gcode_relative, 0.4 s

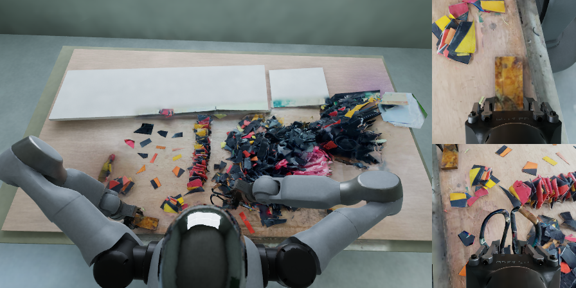R 285 -69 101, 13 46 -88, 96 -29 -1, 32. L 184 328 18, -5 -21 -98, -99 17 1, 52. Camera -15 -10 1230, 46 -1 -89, 2 -100 2

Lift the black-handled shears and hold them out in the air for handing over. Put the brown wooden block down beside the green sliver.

T1 G91 G1 X21.1 Y81.4 Z0.4 A-0.4 B0.1 C-6.3 S0.0
T2 G91 G1 X0.4 Y0.0 Z-0.5 A0.0 B-0.3 C-0.2 S67.5
